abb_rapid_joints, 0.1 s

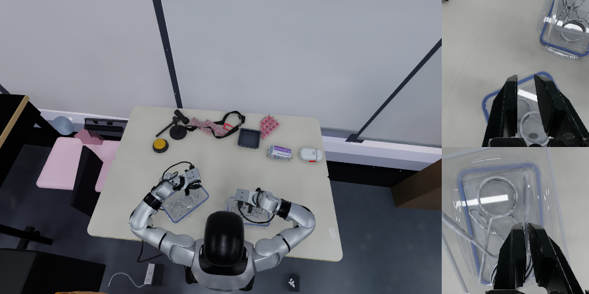R joints -70 -66 56 -34 51 70 31, 243 -93 85, 14 34 -93, 98 -14 10, 6. L joints -53 76 -32 -13 -48 44 -54, 294 122 145, 23 -66 -71, -94 -33 0, 17. Camera -98 10 1175, 49 3 -87, 6 -100 1
T_ROB_R: MoveAbsJ [-70.1,-66.4,55.8,-34.1,51.4,70.2,30.9], vmax, fine, tool0;
T_ROB_R: g_MoveTo 6.0;
T_ROB_L: MoveAbsJ [-52.7,76.1,-31.7,-12.5,-47.6,43.8,-54.4], vmax, fine, tool0;
T_ROB_L: g_MoveTo 17.5;

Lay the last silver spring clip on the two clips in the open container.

T_ROB_R: MoveAbsJ [-68.7,-65.5,57.0,-33.5,49.8,69.1,29.5], vmax, fine, tool0;
T_ROB_R: g_MoveTo 0.0;
T_ROB_L: g_MoveTo 17.9;
